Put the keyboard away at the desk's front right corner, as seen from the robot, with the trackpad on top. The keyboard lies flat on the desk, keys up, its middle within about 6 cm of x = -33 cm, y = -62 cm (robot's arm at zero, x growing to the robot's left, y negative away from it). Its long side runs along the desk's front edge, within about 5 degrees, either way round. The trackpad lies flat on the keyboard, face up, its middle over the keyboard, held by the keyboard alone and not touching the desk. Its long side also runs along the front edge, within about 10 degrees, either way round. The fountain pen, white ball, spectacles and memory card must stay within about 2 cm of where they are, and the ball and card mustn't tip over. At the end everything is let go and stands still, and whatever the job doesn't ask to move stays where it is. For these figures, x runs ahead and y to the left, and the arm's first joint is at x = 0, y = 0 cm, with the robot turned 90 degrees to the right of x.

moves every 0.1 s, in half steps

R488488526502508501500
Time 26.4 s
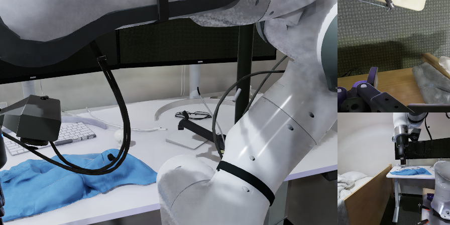C521 R452582335512598485528483405088e552523394

R478476550503516502500
R466464576505524503500
R474466564506520502500
R478462569507522500500
R479460574507524500500
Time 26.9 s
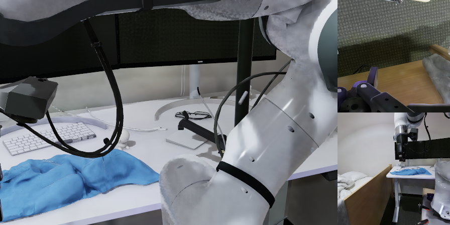C521 R446578345509599486518484403088e552523393

R474456585509528501500
R480462573507524500500
R481462575507524500500
R480460577508526498500
R474456585508528498500
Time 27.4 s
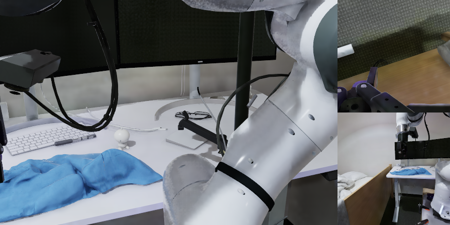C521 R440572358504599488505488401088e552522391

R479462570507524497500
R476462572507524497500
R473462575507526497500
R470458585509528496500
R478466569508524495500
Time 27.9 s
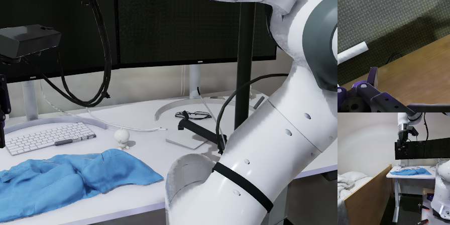C521 R435565371501600490491490401088e550521389

R480464573508524495500
R480464577508526495500
R478458588507530497500
R485466569507524497500
R490466572507524497500
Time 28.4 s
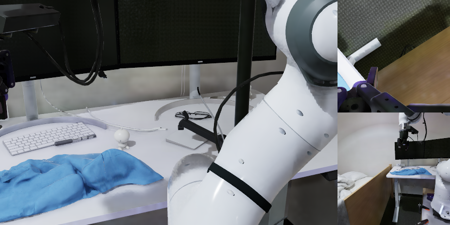C521 R430560384498600493477493403088e547519387

R491466577508526495500
R493464586507528497500
R496464592507532497500
R500464597507532497500
R503464596507532497500
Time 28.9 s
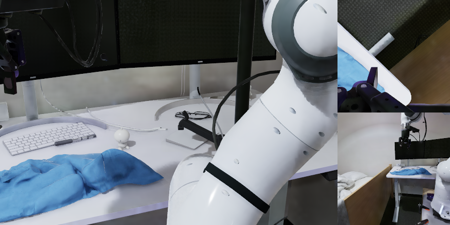C521 R428554399496600497462496408088e544518385

R507464597507532497500
R512466597507534497500
R516468598508534495500
R522470597508534495500
R527472595507532497500
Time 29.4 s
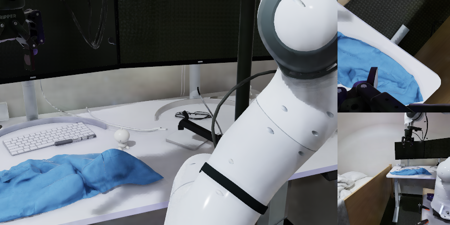C521 R430549417494600502445499416088e542517384

R530472595507532497500
R525480568505524496500
R530480569505524496500
R535482572507526497500
R541480585507530497500
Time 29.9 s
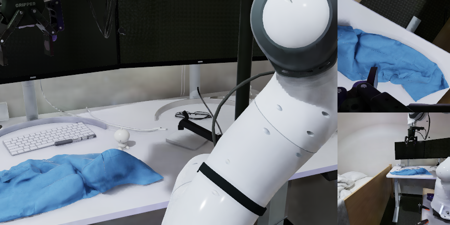C521 R434546431494600507434501425088e541517383

R535484567504524498500
R536484570504524498500
R538484574504526498500
R543482584506528499500
R535486565504522498500
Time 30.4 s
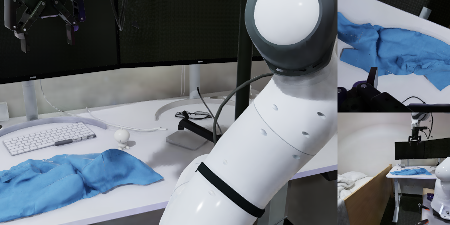C521 R440543445494599510424502435088e541517383

R535486567504524498500
R535486572506526499500
R541484585506528499500
R532486573506524499500
R532484577506524499500
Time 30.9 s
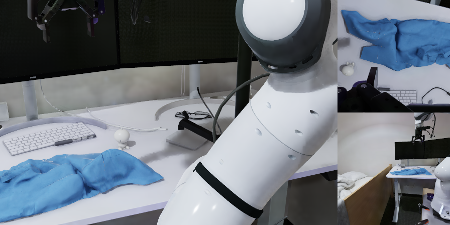C521 R447541457495599513416503446088e540516383

R531484581507526500500
R535482591507530500500
R528484575506524502500
R530484576506524502500
R531482581506526502500
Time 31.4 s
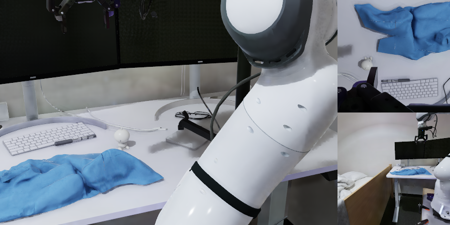C521 R453539470495599517409503458088e537515383

R537482587507528500500
R532484577506524499500
R527486569506522499500
R522488562506520499500
R518488557506520499500
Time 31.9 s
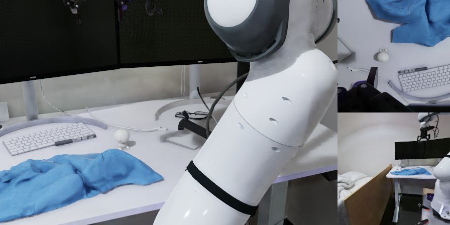C521 R459537482496598519405503469088e534514385

R518488550506518499500
R515490543504514500500
R514490537503512499500
R513492532503512499500
R511492531503510499500
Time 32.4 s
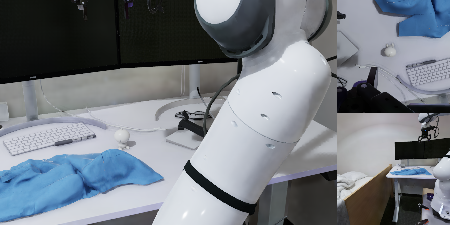C521 R462536488497598521403502475088e531514386

R510494530503510499500
R511494528503510499500
R508494524503510499500
R507496519503508499500
R505496515503506499500
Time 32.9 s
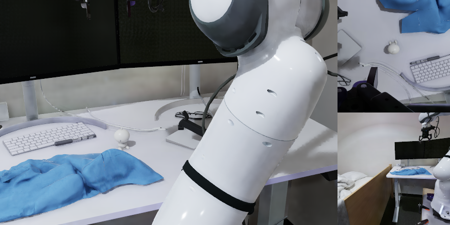C521 R463535491497598522402502478088e530513387

R504496512
R504496512
R504498509
R504498509
R503500507
R501500503
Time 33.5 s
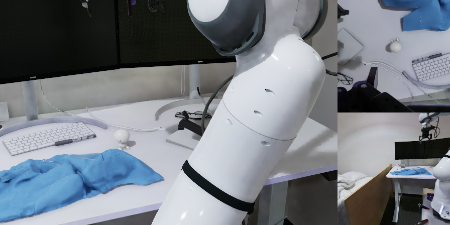C521 R463535492498597523402503480088e529513387

R501500503
R500500500
hold
hold
R504524517500486493460
R507548533500472486460
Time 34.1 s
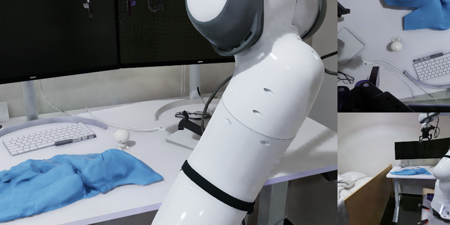C521 R464535493499597523402504479079e529513388

R507548530500472486460
R507564538499464483460
R506572539500458481460
R505560529500462486460
R507566530498460485460
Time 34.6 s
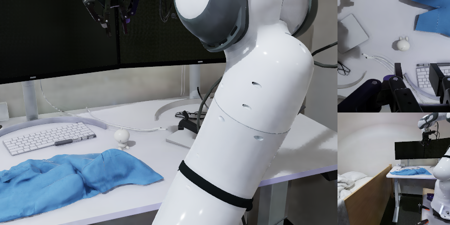C521 R466545502506597524409515462031e526513390

R506572535499454483464
R504556524499462487473
R505564529500460486483
R506570532499456483493
R503558525500462486500
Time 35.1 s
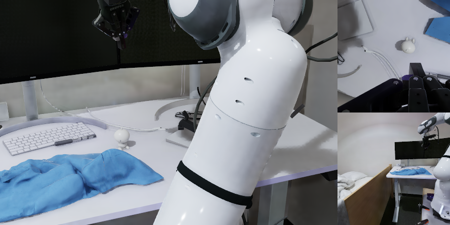C521 R467555509510596526421524443000e524513392

R505566529498460485500
R505572534499454483500
R503558525499464487500
R505564529498460485500
R505570534499456483500
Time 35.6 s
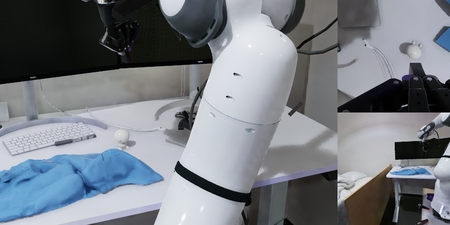C521 R469566516514595529437531428000e521513395

R503558525500462486500
R506566528495460485500
R507572530494456484500
R511578535490452482500
R512584536487450483500
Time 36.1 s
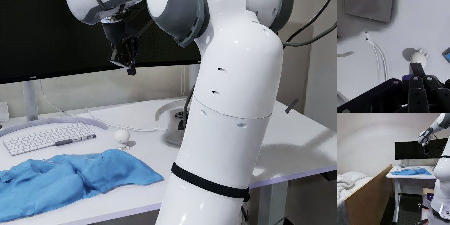C521 R472578524518594531460535415000e517513398

R512586534482450484500
R510586530476450485500
R510582525474452486500
R511578524471454486500
R513570525466458486500
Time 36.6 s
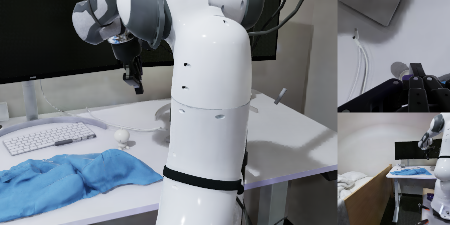C521 R477593529520595522489524404000e505514404

R514566526465458485500
R521564527463460484500
R524566525459460483500
R524564522457462482500
R521564523456462484500
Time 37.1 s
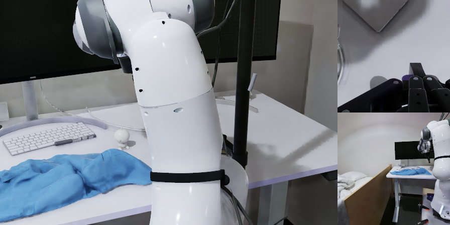C521 R482606533527596506514502401000e489521413

R517564522457462485500
R515566521456462487500
R516564520456462487500
R516564520455462488500
R513558520457464489500
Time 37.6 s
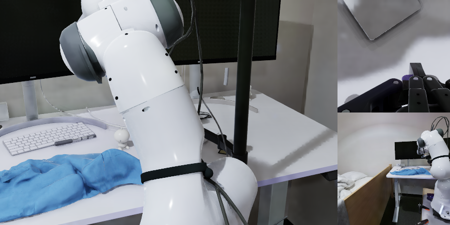C521 R488619536539591490534475409000e478532427

R510552518462468493500
R505542515467474496500
R497524508475482498500
R494516506478486500500
R493512503480486502500
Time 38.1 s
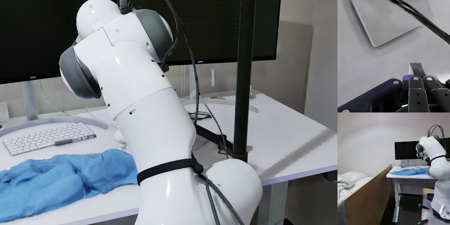C521 R492627539547586482543459420000e474542436

R494510501482488503500
R496512500482488503500
R496512500485490502500
R496512500485490502500
R498510499483490501500
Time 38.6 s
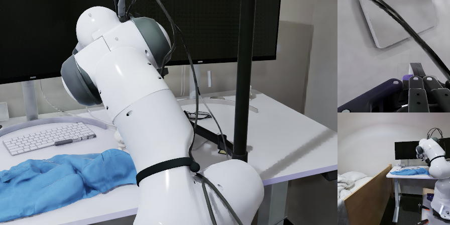C521 R493631540550584478547453426000e473546439

R497504498487492501500
R495500497489494502500
R493494496491496504500
R491492492492496505500
R491490492493496503500
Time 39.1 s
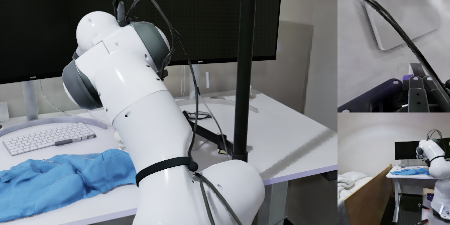C521 R493632541551583477548450428000e473549441

R491492492495498504500
R493492493495498504500
R496494495
R499494494
R499496494
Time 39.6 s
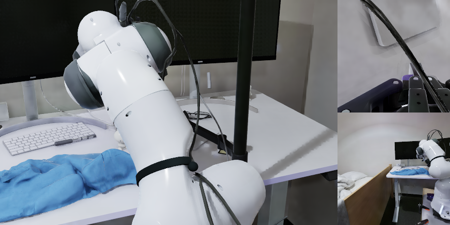C521 R492631541550583476550449430000e474549442

R499498494
R499498494
R499498494
R500500496
R500502496
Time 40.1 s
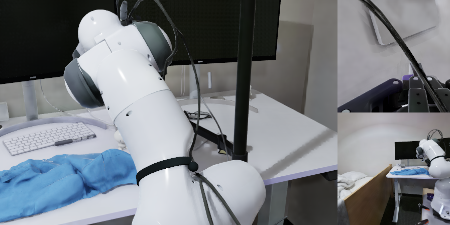C521 R492631541550583476550449430000e474548441

R502502497
R502504497
R502502497
hold
hold
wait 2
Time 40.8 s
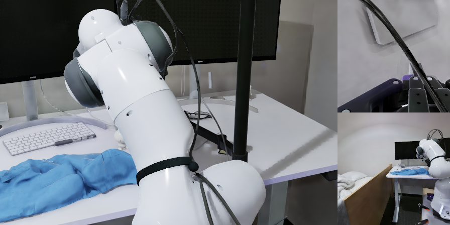C521 R492631540550583475550449430000e474548441

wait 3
R503520507
R504534512
R506536513
R508540517
R508540521
R508540521
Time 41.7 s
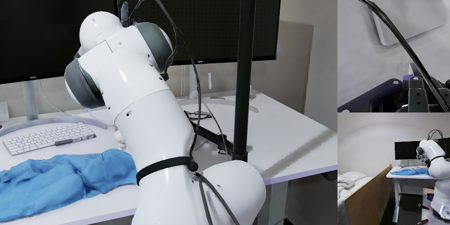C521 R493635540550583475551449431000e474549442

R507538523
R506530520
R503528521
R502526520
R502524520
